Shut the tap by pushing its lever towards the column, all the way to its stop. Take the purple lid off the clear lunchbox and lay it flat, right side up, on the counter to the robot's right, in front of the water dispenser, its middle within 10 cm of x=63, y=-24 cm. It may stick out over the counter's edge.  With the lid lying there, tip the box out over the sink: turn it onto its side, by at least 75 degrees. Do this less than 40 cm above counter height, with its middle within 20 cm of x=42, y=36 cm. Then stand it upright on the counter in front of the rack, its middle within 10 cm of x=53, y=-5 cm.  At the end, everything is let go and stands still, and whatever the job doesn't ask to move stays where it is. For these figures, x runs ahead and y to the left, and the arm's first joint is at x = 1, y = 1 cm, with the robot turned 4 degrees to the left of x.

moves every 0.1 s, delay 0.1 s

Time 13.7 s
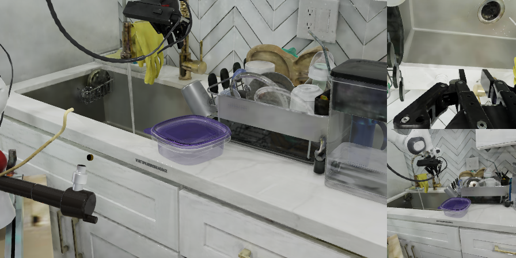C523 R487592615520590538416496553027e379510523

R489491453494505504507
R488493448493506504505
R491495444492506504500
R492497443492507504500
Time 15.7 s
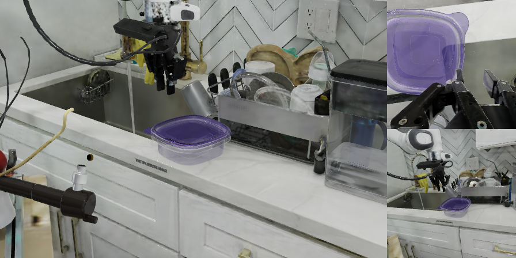C523 R483607560502600503430499572034e372510518

R509495482498502501500
R509495482498502501500
R510495482498503501500
R510494484
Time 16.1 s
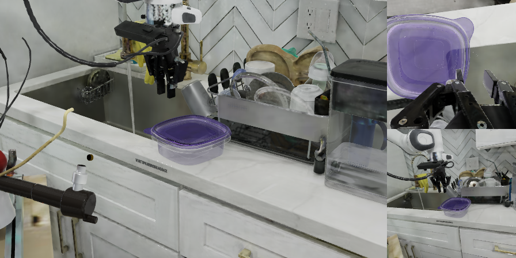C523 R483609557501600500431500572034e373510518

R509493487
R509491489
R509490490
R509490490
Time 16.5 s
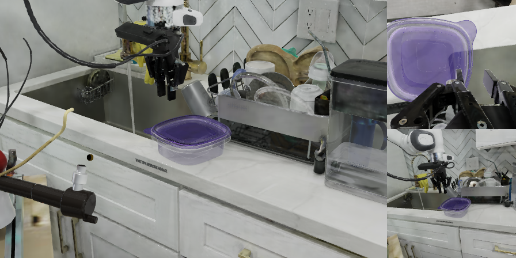C523 R483610556500600500432500573034e374510518

R509490490
R508491492
R506493495
R503497499
